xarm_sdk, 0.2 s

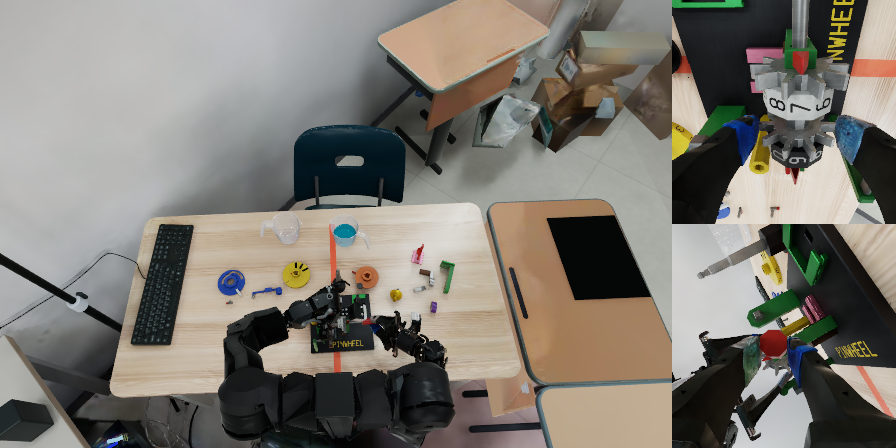R 249 -108 88, 59 72 -35, -49 -2 -87, 18. L 246 12 90, 1 -2 -100, -100 -2 -1, 56. Camera -87 -10 1242, 50 0 -87, -3 -100 -2
right.set_servo_cartesian([249.1, -107.5, 88.5, -111.9, 20.1, -47.3])
right.set_gripper_position(168)
left.set_servo_cartesian([245.5, 12.3, 89.5, -179.7, -0.9, -88.9])
left.set_gripper_position(519)

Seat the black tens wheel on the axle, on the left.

right.set_servo_cartesian([248.6, -104.1, 88.5, -111.9, 20.3, -47.0])
right.set_gripper_position(37)
left.set_servo_cartesian([245.5, 12.3, 89.5, -179.6, -1.0, -88.8])
left.set_gripper_position(389)
